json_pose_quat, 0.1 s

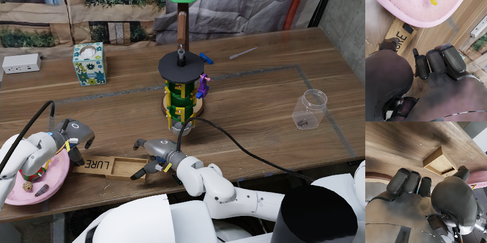R 390 205 61, 8 42 -90, -98 19 0, 91, tips -94 -98 230, -96 -211 231, -35 -137 137, -14 -139 133, 0 -145 126. L 441 376 91, 11 27 -96, 97 -25 4, 43, tips -85 132 217, -82 185 217, -43 145 119, -22 148 117, -5 154 112. Camera -173 166 968, 61 -11 -78, -17 -99 0
{"right": {"position": [0.390, 0.205, 0.061], "rotation": [0.170, -0.622, 0.752, 0.138], "gripper": 0.091, "thumb": [-0.094, -0.098, 0.230], "index": [-0.096, -0.211, 0.231], "middle": [-0.035, -0.137, 0.137], "ring": [-0.014, -0.139, 0.133], "little": [0.000, -0.145, 0.126]}, "left": {"position": [0.441, 0.376, 0.091], "rotation": [0.073, -0.779, -0.609, -0.128], "gripper": 0.043, "thumb": [-0.085, 0.132, 0.217], "index": [-0.082, 0.185, 0.217], "middle": [-0.043, 0.145, 0.119], "ring": [-0.022, 0.148, 0.117], "little": [-0.005, 0.154, 0.112]}}

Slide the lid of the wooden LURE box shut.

{"right": {"rotation": [0.169, -0.622, 0.752, 0.138], "gripper": 0.094, "thumb": [-0.094, -0.099, 0.230], "index": [-0.095, -0.211, 0.232]}, "left": {"position": [0.440, 0.380, 0.086], "rotation": [0.092, -0.781, -0.603, -0.138], "gripper": 0.046, "ring": [-0.022, 0.148, 0.118]}}
